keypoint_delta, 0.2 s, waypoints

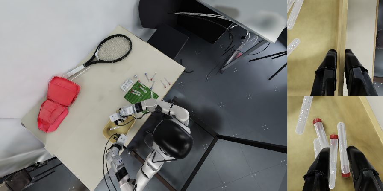R -190 848 28, -47 84 -27, -48 2 88, 23. L -140 830 -103, 24 83 50, 83 9 -54, 5. Camera 880, 0 97 24, 100 0 0

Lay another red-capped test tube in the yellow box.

R500500500498502507503501499 L500500500496499503504500497
